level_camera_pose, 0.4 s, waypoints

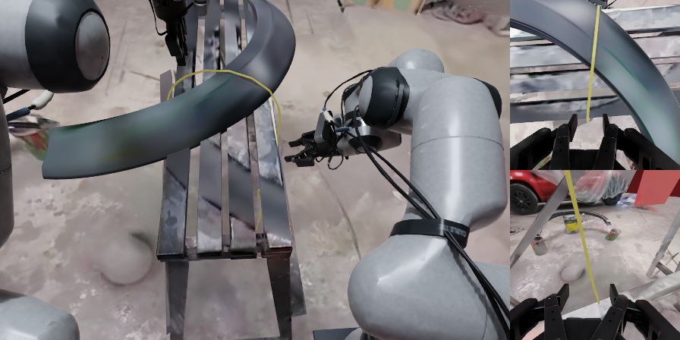R 141 912 814, -83 51 23, 27 1 96, 66. L -170 559 818, 8 100 -2, -1 -2 -100, 44. Camera 1605, 2 78 63, 100 -3 0
R535728453417551523527501596066 L458640455508600498499498400044

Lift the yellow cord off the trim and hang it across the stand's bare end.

R524737457419553524528500596057 L460657456508600501500501400044
